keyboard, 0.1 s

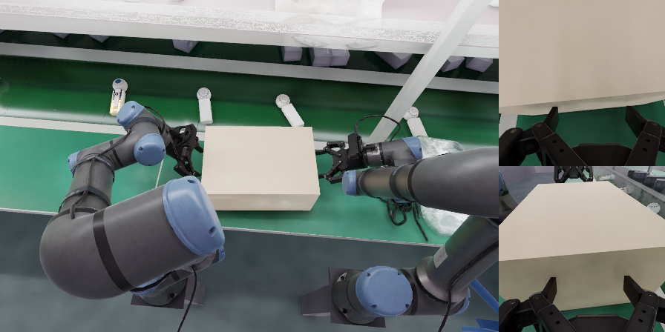R 246 905 477, -86 50 7, 9 0 100, 88. L -150 901 476, 53 85 -4, -8 0 -100, 88. Camera 1015, 2 89 46, 100 -2 0

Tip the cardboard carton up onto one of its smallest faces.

R> s1 L> d1
